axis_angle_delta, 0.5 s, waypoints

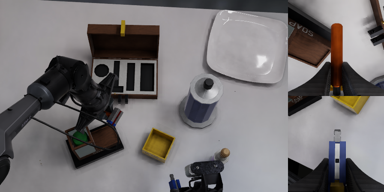R 127 -108 127, 26 50 -83, 22 -87 -45, 20. L 317 87 103, -4 -26 -96, 90 -42 8, 14. Camera 8 -37 985, 38 3 -92, 8 -100 0

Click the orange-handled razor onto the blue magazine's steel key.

right position: 0.0 0.0 0.0; rotation: -0.88 0.47 0.06 0.1; gripper: 0.0
left position: -7.6 -11.4 1.2; rotation: -0.49 0.31 0.81 33.9; gripper: 0.0
